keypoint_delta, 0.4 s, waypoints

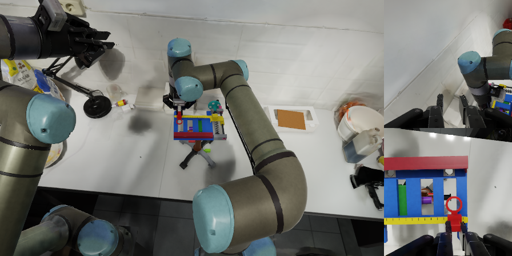R -39 746 586, -4 100 -1, -100 -4 -2, 14. L -212 358 505, 56 49 66, 52 42 -75, 25. Camera 1053, 1 83 56, 100 -2 0

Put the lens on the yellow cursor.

R505500500487500499515501500 L500500500502502497497498503
